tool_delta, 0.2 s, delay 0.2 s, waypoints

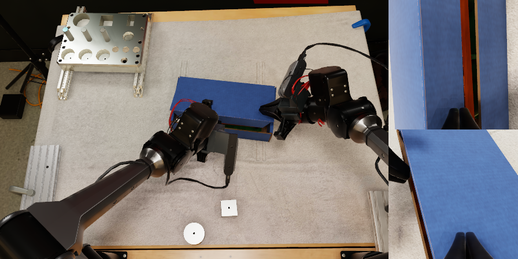R 122 736 341, -69 65 33, 45 2 89, 0. L 4 761 320, 36 74 57, -12 64 -76, 0. Camera 853, -6 93 37, 100 7 0

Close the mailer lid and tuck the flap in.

R513495515496500499500 L495494506503498498500
